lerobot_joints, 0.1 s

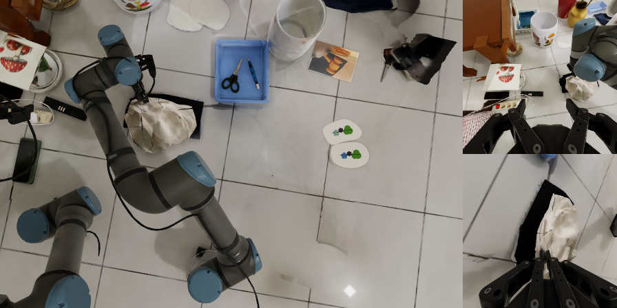R joints -42 -141 -47 -106 96 99, 551 137 105, -34 -26 -90, -72 -54 43, 9. L joints -45 -54 -111 -85 73 41, 372 372 421, 47 2 -88, 1 -100 -2, 87. Camera 346 -280 1342, 9 3 -100, 32 -95 0
{"right_j1.pos": -42.4, "right_j2.pos": -140.8, "right_j3.pos": -47.4, "right_j4.pos": -106.0, "right_j5.pos": 95.7, "right_j6.pos": 99.4, "right_grip.pos": 10, "left_j1.pos": -44.8, "left_j2.pos": -53.9, "left_j3.pos": -110.8, "left_j4.pos": -84.5, "left_j5.pos": 72.7, "left_j6.pos": 41.3, "left_grip.pos": 100}

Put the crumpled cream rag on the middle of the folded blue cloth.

{"right_j1.pos": -43.1, "right_j2.pos": -149.7, "right_j3.pos": -35.1, "right_j4.pos": -111.1, "right_j5.pos": 95.7, "right_j6.pos": 98.6, "right_grip.pos": 0, "left_j1.pos": -44.8, "left_j2.pos": -53.9, "left_j3.pos": -110.8, "left_j4.pos": -84.5, "left_j5.pos": 72.7, "left_j6.pos": 41.3, "left_grip.pos": 100}
